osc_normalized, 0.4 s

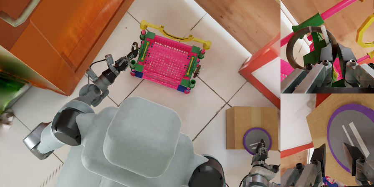R 223 -495 213, 79 0 -62, -61 -1 -79, 29. L 413 178 228, 90 -42 6, -25 -42 87, 10. Camera 1 -3 1792, 15 6 -99, 37 -93 0

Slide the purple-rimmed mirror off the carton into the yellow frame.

[-0.278, -0.083, -0.029, 0.001, -0.413, -0.006, 0.43, 0.000, 0.000, 0.000, 0.000, 0.000, 0.000, 1.00]
